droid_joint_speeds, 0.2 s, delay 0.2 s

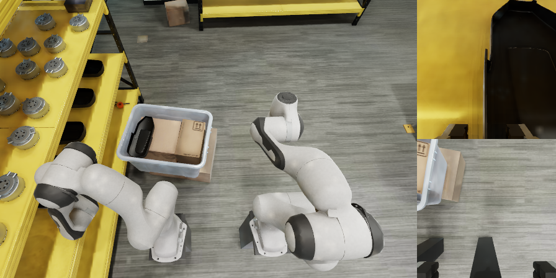R joints -1 -39 1 -159 -1 120 46, 325 -253 315, -1 -1 -100, -1 -100 2, 78. L joints 64 38 14 -141 7 208 20, 116 774 38, 7 50 -86, 100 -1 7, 31. Camera -196 50 1261, 49 -2 -87, -5 -100 -1

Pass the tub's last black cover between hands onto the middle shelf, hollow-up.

[0.00, 0.00, 0.00, 0.00, 0.00, 0.00, 0.00, 0.00, 0.00, 0.00, 0.00, 0.00, 0.00, 0.00, 0.00, 0.61]
